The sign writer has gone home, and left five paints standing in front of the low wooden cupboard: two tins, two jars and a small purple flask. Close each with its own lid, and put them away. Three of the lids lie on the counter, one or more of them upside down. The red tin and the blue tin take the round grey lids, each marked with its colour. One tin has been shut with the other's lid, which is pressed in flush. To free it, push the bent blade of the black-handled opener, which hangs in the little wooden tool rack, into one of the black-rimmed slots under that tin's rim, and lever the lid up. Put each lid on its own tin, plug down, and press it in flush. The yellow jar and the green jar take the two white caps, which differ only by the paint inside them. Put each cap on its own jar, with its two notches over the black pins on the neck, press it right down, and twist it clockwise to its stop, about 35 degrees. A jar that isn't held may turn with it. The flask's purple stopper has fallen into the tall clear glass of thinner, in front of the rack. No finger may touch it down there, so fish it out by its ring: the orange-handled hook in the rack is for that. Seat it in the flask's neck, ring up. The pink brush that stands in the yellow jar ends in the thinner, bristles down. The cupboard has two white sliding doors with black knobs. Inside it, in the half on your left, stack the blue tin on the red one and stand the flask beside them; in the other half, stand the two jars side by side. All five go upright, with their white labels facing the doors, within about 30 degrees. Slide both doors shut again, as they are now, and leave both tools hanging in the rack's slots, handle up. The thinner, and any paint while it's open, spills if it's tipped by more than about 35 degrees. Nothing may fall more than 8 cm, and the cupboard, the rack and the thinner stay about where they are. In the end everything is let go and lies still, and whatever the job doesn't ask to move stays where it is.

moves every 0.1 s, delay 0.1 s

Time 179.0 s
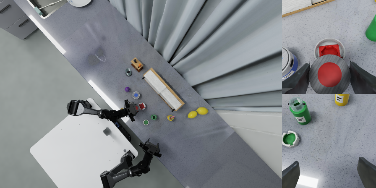C585 R523795193533575558587500451069 L493808255566571524534500406051

hold
L512501506
L522501510
L526500511
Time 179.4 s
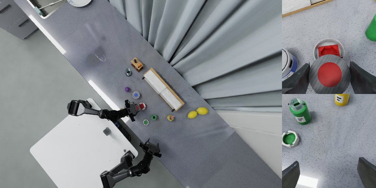C585 R523795193533574558587500451069 L494808255566571524533501406051

L523501511
L519501509
L516501507
L512499505498499498490
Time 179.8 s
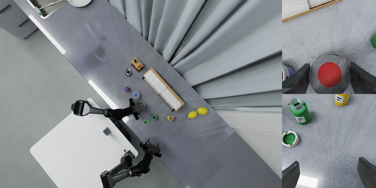C585 R523795193533574558587500451069 L501811258565572525533503406051

L508498503498499497490
L505499501498499497490
L504499501498499497490
L502502502498499497490
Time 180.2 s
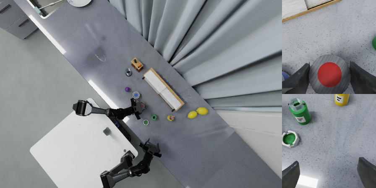C585 R523795193533574558587500451069 L503813258565572524532502405051

L501504502
L500503502
L500500502
L500497503
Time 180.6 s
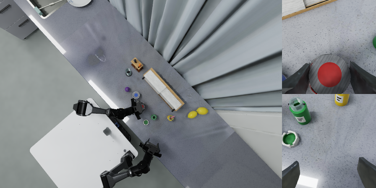C585 R523795193533574558587500451069 L504816258566571524532502405051

L500496503
L500496502
L500496503
L499496503
L499497502
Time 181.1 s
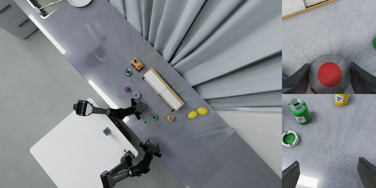C585 R523795193533574558587500451069 L504816258566571524533501405051

L499497501
L499497501
L499497501
L500497500
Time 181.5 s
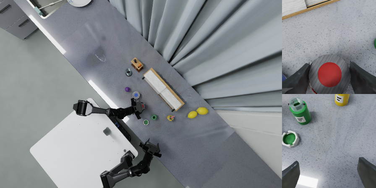C585 R523795193533574558587500451069 L504816258566571524533500406051

L500497500
L500498499
hold
hold
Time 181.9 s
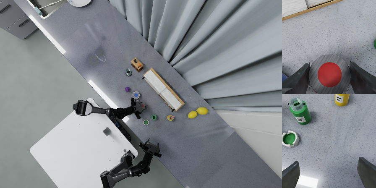C585 R523795193533574558587500451069 L504815259566571524533500406051

hold
L500500500501500500514
L500500500501500500512
L500500500500500500509
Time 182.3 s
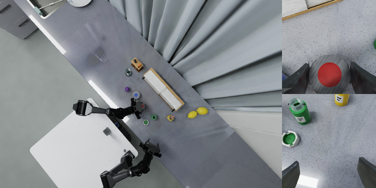C585 R523795193533574558587500451069 L504815259566571524533500406057

hold
hold
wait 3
L499489500
L498478500
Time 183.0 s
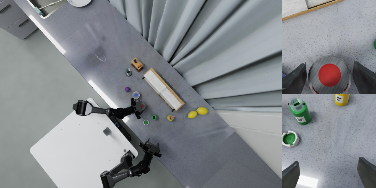C585 R523795193533574558587500451069 L504815259566571524534500406062

L498482501500499500476
L497491502500499501476
L498500501500499501464
L499502500500499501475
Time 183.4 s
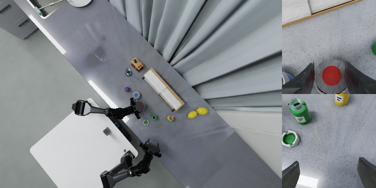C585 R523795193533574558587500451069 L503810259566571525534501406033

L502503498499500500488
L503504498
L503509498
L503513498
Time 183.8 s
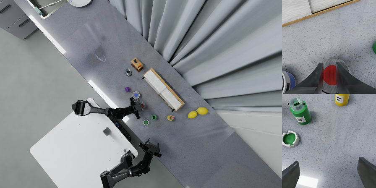C585 R523795193533574558587500451069 L503810259566571525535501406015

L503516498
L502516499
L502516499
L502516499
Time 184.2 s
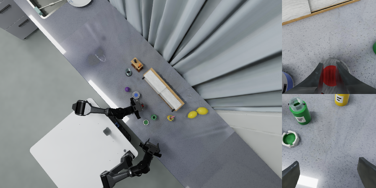C585 R523795193533574558587500451069 L503812259567570525535499406015

L501517499
L501518499
L501516499
L501513499
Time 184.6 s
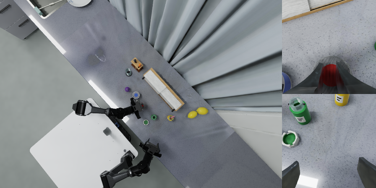C585 R523795193533574558587500451069 L504814259567570525535499406015

L501511499
L500511499
L500510499
L500509499
